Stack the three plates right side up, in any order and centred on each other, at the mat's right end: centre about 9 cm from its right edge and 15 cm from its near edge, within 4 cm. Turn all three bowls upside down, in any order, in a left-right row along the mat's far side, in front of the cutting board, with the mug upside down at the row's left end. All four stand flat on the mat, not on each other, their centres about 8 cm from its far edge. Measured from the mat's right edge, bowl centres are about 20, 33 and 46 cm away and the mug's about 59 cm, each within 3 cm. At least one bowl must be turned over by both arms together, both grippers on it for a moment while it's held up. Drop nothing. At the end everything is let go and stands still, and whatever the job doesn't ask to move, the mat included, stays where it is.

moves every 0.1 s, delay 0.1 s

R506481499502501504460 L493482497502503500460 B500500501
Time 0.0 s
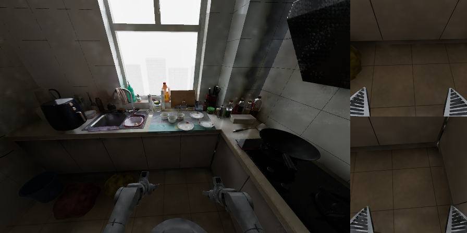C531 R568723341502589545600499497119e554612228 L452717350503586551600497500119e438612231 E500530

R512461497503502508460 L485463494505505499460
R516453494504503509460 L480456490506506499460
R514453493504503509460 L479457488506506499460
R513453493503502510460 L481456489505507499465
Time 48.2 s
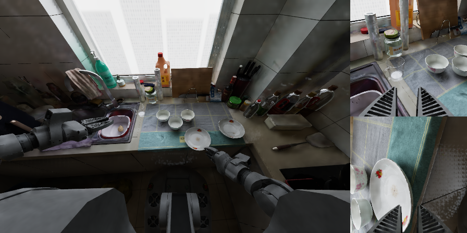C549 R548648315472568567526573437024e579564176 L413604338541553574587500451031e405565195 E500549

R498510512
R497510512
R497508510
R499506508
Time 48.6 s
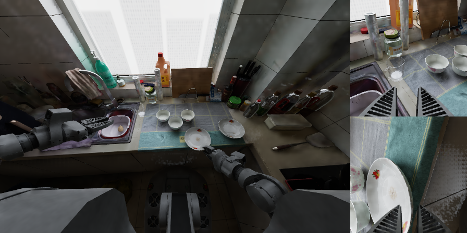C549 R546652319472568567526573437024e579569179 L413604338541553574587500451031e405565195 E500549

R499506507
R499505505501500500475
R500502503501500500475
R501500501500500500491
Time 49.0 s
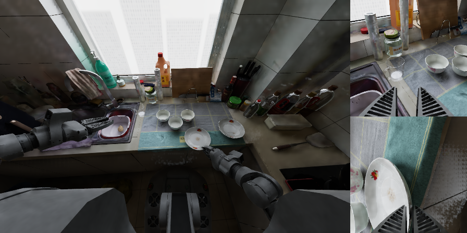C549 R546654320472568568526573437007e578571181 L413604338541553574587500451031e405565195 E500549

R500499502500500500494
R500499502500500500494
R499498502501500500494
R499484501
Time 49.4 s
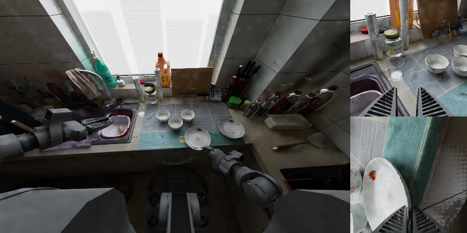C549 R546654320472569567526573437006e578571181 L413604338541553574587500451031e405565195 E500549

R500469501
R511457504500507501494
R521452507500514501494
R534454512501518501494
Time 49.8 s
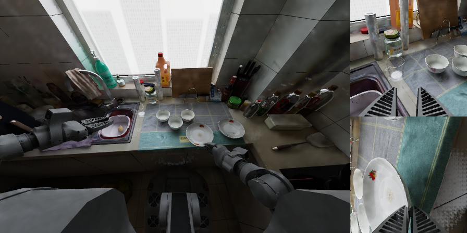C549 R549641322476568569523573436006e577569179 L413604338541553574587500451031e405565195 E500549

R542460516501518500494
R529478510500511500494
R510490505501504500494
R501499501
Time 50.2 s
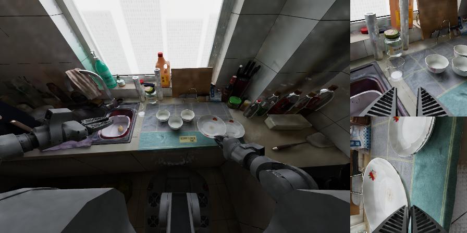C549 R560629326489568573510574433006e570569178 L413604338541553574587500451031e405565195 E500549

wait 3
L501500503500500499500e499502502
L507501510501500497500e498506507
L515501521502500494500e498512514
L523499531503499491500e497517521
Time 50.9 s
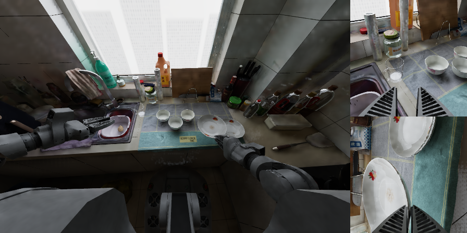C549 R560629326489567573510574434006e570569178 L415605341542552574587498451031e404567198 E500549

L531498540504499489500e496521528
L539498547503500487500e496523535
L546498551502500486500e496524543
L553497554501501487500e497524548
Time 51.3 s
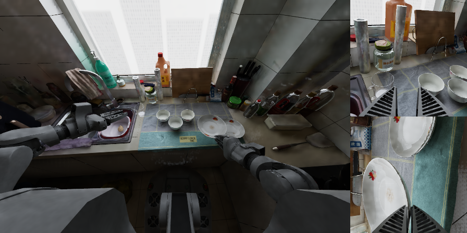C549 R560629326489567573510574434006e570569178 L429606356550542576586485452031e403575209 E500549

L561498553500502488500e498522553
L567499551498503489500e498519557
L571501547497504491500e499514561
L573503541495506494500e500510563
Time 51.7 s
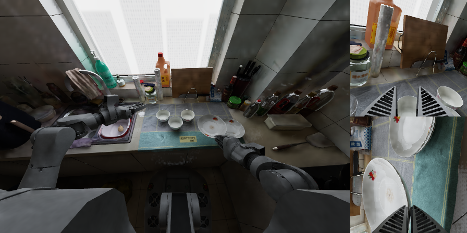C549 R560629326489567573510574434006e570569178 L456609375559535573581470450031e403583230 E500549

L573507534494507497500e501505564
L570510527493507501500e502499563
L565515520493507504500e503494560
L556518513493507507500e504490556
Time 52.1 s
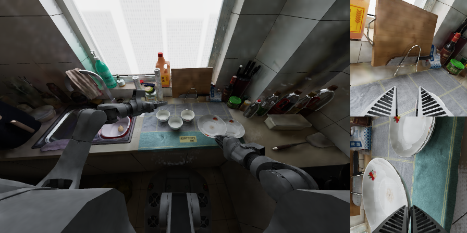C549 R560629326489567573510574434006e570569178 L487615386567541562575462446031e404585254 E500549

L545521508494506509500e504487551
L535522505494505511500e504485547
L525523503495505512500e504484542
L515521502496504512500e503483536
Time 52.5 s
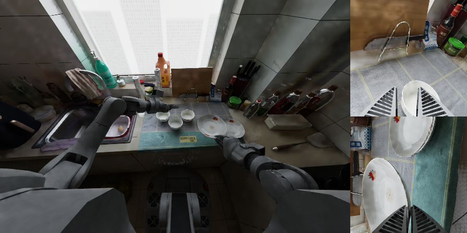C549 R560629326489567573510574434006e570569178 L506627386565556551575466443031e406580273 E500549

L507519501497503511500e502484529
L502516501498502510500e502487523
L499512501499502507500e502490516
L499506501499501504500e501493510
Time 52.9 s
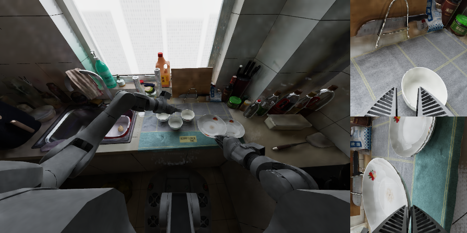C549 R560629326489567573510574434006e570569178 L509635386558567546576474441031e407575284 E500550

L498502501e500496505
hold
hold
hold
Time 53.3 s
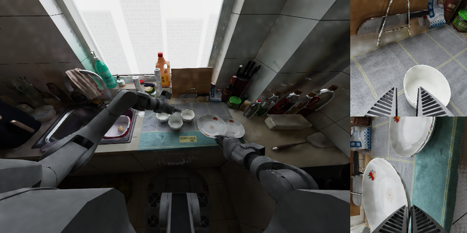C549 R560629326489567573510574434006e570570178 L509636386557568546577476441031e407574286 E500550

hold
R513504506500502499494e496508506
R544514521500506497494e487527521
R578522535500512497494e477547542
R592523539501516501494e471553556
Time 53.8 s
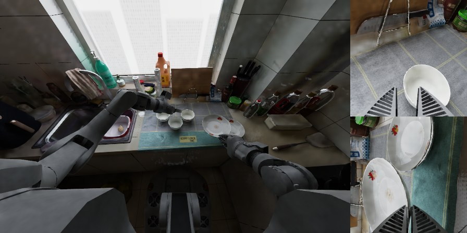C549 R573633331496568573509573432006e567575183 L509636386557569545577476441031e407574286 E500550

R581519533502516505494e472546558
R550511521502511506494e480530544
R517503512501505504494e490513522
R500499506
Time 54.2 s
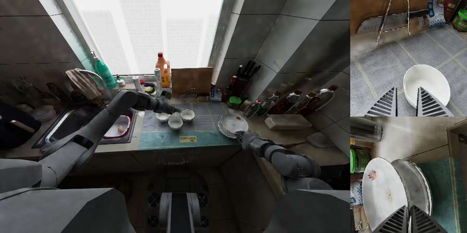C549 R601641340507568573494574433006e559590201 L509636386557569545577475441031e407574286 E500550

R498498502
hold
hold
hold
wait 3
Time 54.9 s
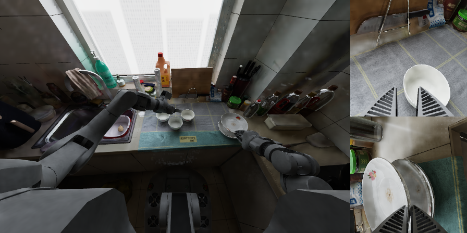C549 R601640341507568573493574433006e558591202 L509636386557569545577475441031e407574286 E500550

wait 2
R500502500 L503505503
R500503500 L507509506
R500504500 L508509509
R500505500e509497493 L508508510
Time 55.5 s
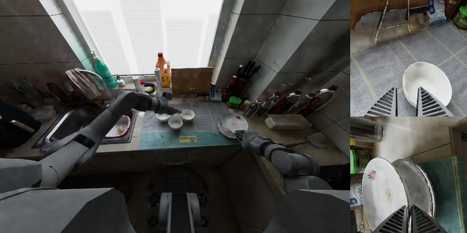C549 R601640341507567573493574433006e559591202 L510639386557569544577475441031e408574287 E500550

R500505500e512496492 L507506509
R499506498 L507506509e504497508
R499507498 L507507510e504497508
R499507499 L506508511
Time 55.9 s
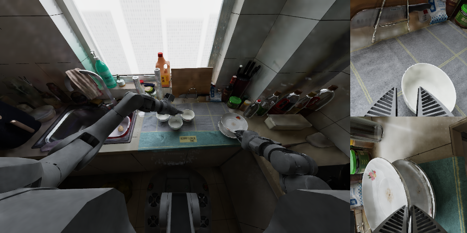C549 R601641342507567574492574433006e561590201 L513643388557569544577475441031e411574290 E500550

R499507499e508496494 L508508510
R499506499e510496493 L508507508
R500508497 L507506509
R499511498 L508507509
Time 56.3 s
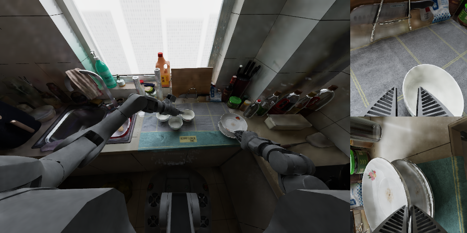C549 R601643342507567574493574433006e563590200 L516647391557569544577475441031e413574292 E500550

R499510498 L507506508
R499509499 L506504507
R499509499 L505504507
R500505500500500499514e508498496 L503502505501500500469
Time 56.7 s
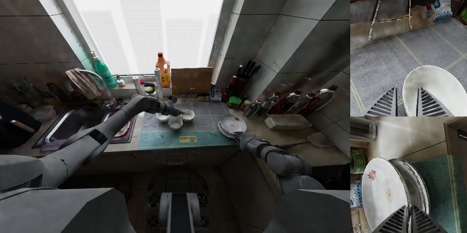C549 R601646342507567574492574433006e564589199 L518651393557569545577475441031e416574294 E500550

R500500502500499499514e511498497 L502499504501500500469
R500498495499499499512 L501496503501500500486
R498498489 L500495502501500500492
R499498484 L500494502501500500492
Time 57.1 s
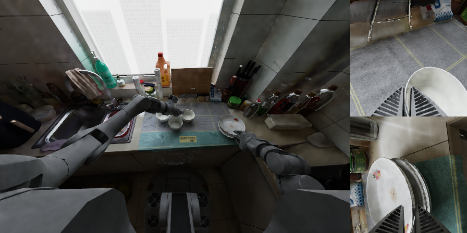C549 R601645342507567574493574433017e566589198 L519651394557569545577475441009e416574294 E500550

R499498483 L500494502501500500492
R498498483 L500494502
R498499487e504488485 L500494502
R497489484e505485482 L500485502
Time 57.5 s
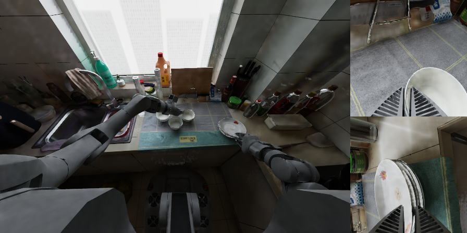C549 R601643337507567574493574433017e565585193 L519650394557569545577476441009e416574294 E500550

R497478479 L500475502
R491479488501498500540 L502474499499499497492
R484486500503496500540 L503480495497497494492
R479487507506492499540 L503484492493494490492
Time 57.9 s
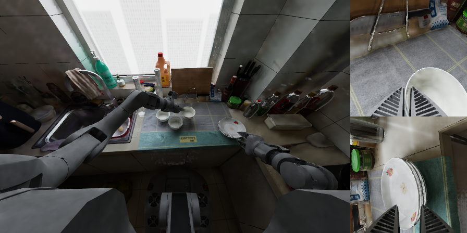C549 R598635333506566575494576435043e566580187 L519642394558568545577473442009e415574294 E500550

R477487508507489499540e513490491 L504487489490493487492
R478489507508488498540e517490492 L504488489490492485492
R479490506508488498540 L504489489489492485492
R479491506507488498525 L504490488489492486492e498510485
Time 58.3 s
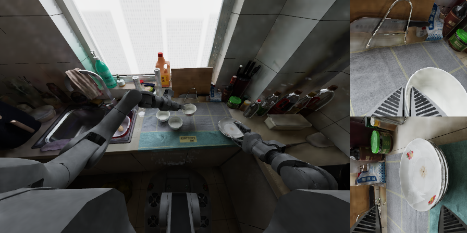C549 R590628338496556583504583445101e570577185 L519635391565563543576453455009e415578289 E500550

R479490507507488499511 L504488489489492486492e498509485
R478489507508488499500 L501487492490492486492
R479490507508488498500 L501487492490491485492
R479490508508488498500 L503488490490491485492
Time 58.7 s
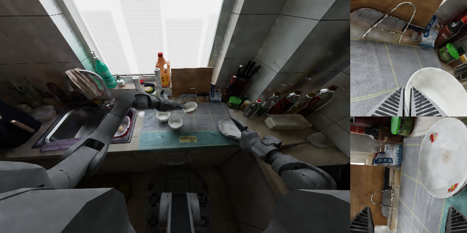C549 R581622342483545588513589457117e576577185 L520630387572555542568433471009e414582283 E500550

R480489509508488498500 L503488490489492485492
R480489509509488498500 L504487490489492485492
R480489509509488497500 L502487492490491486492
R480489509508488497500 L503487491490491486492
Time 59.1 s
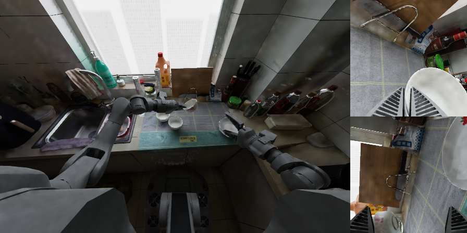C549 R573616346469534589520594471117e582578189 L521624383578547543555417490009e416587275 E500550

R480488510508488498500 L503487491489491485492
R480488510509488498500 L502487491489491485492e505511477
R480488510509488497500 L502487492490492485492e505510477
R479489510509488497500 L500487492490491486492
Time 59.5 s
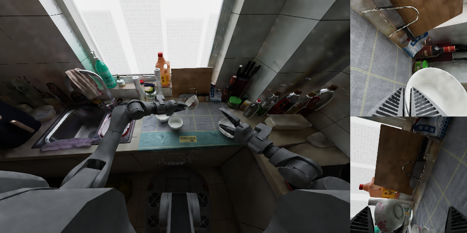C549 R565609350456523587526596488117e589581195 L522618379581537546538408508009e419592267 E500550

R478489510509488498500 L501486492489491485492
R479489510508488498500 L502486491489491485492
R479488510508488498500 L501487492489491485492
R479488510509488498500 L501486491489491485492
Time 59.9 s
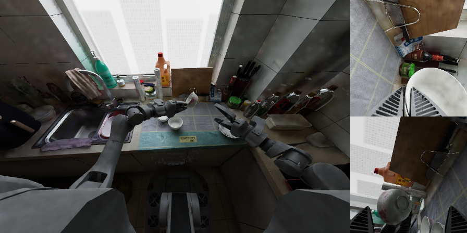C549 R557603354443513581529596504117e595584204 L523613376582528550517405525009e423596257 E500550

R479488510509488498500 L500487492489491485492
R480488511509488497500 L500486492490491485492
R480488511509488497500 L500486492489491485492
R480488511509488498500 L500486491489491485492
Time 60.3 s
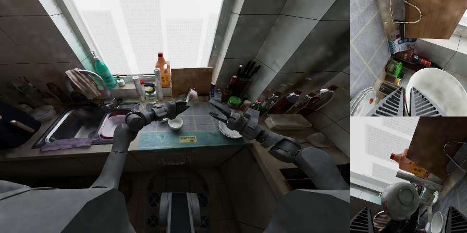C549 R548597358430505571528593522117e601587216 L524607373581519556494408540009e429599246 E500550

R481487511509488498500 L499486492489491485492e514502471
R481487512509489497500 L499487492489491485492e513501471
R481487512509489497500 L500487492489491486492
R481487511509488498500 L500486492489491485492
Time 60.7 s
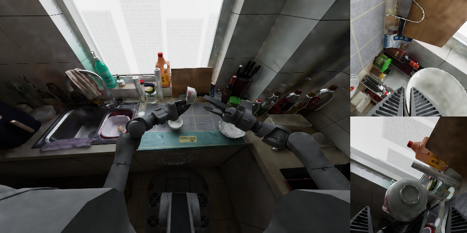C549 R540591361420497559525589538117e605588231 L524601370577513563472419551009e436601235 E500550

R483486512510489498500 L500486491489491485492
R491491509506494498500 L500493494493494491492
R499497506502498498500 L499498497497498496492e501499493
R501503502 L498500500e495499499
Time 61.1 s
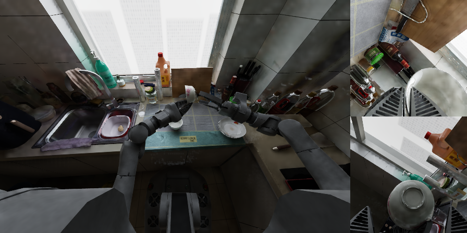C549 R534586365413493549521584550117e607588243 L524597367573509568456430556009e443600227 E500550

R500505500 L498500501
R499506499
R499506499 L499499501
R500505499
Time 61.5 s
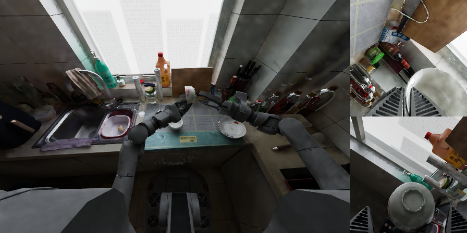C549 R534586365413494549521584550117e607588243 L524597367573509568455431557009e442600227 E500550

R500503499
R500502499
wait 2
R495501503500500501500
R490500506500501502500
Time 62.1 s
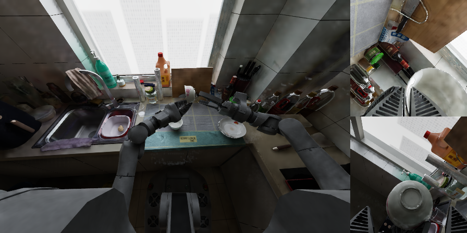C549 R534587365413494548522584549117e607588244 L524597367573509568455431556009e442600227 E500550

R487498509500501503500
R487495509501501503500
R488494509501501503500
R488495510 Le493499501
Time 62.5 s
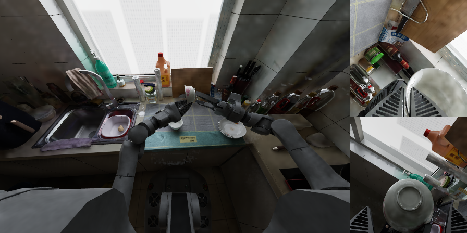C549 R528588367413492549519585548117e604591245 L524597367573508568455431556009e442600227 E500550

R487496510501501503500 Le492499501
R490495509501501503500
R490496508
R489496509
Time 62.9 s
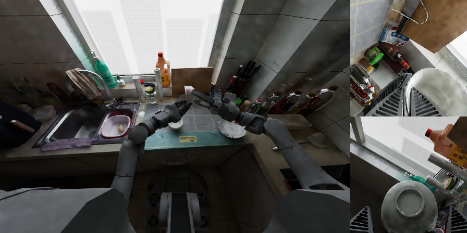C549 R524587370414489549517586548117e601593247 L524597367572509568455431556009e441600227 E500550

R487496510
R491496508
R497496505501501500460
R500497503501501500460
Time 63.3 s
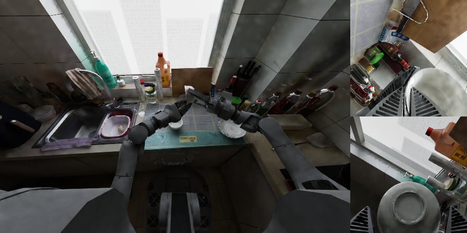C549 R520587372414489549517586548109e598594249 L524597367573509568455431556009e440600227 E500550

R500497502501500500460
R500498502500500500460
R500498502500500500460
R501498502500501500460
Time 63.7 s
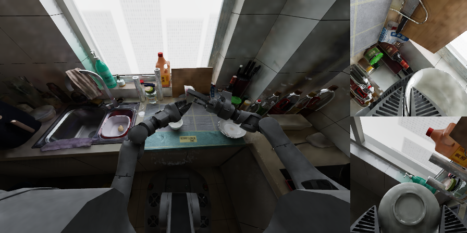C549 R519587372414489549517586549098e598594249 L524597367572508569455431556009e440600227 E500550

R501498501
hold
hold
hold
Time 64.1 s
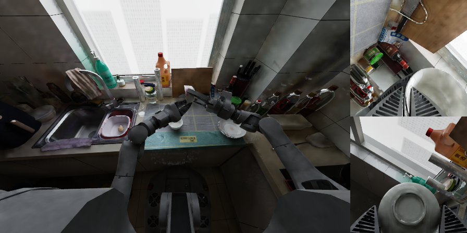C549 R519587372414489550518586549098e598594249 L524597367572508569455431556009e440600227 E500550

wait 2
L500501500500500501526
L500501500500500501526
L500501500500500501522
L500502500
hold
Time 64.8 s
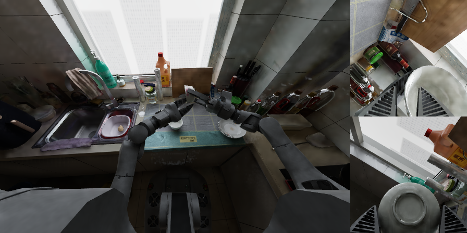C549 R520587373414490550518586548098e598594249 L524596367573508568455431556033e440600227 E500550

L499502500
hold
R505498500 L495501496
R510497500 L491500492
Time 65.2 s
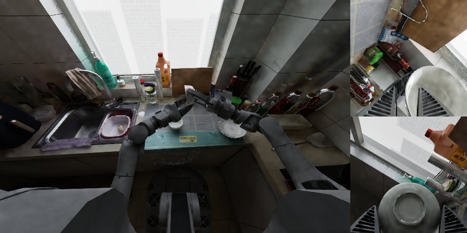C549 R520586373414489550518586549098e598594249 L524596367572509568455430556033e440600227 E500550

R513499500 L488500490
R513500499 L490498489e487495489
R513500499 L491498489e487495489
R509501499 L492499492
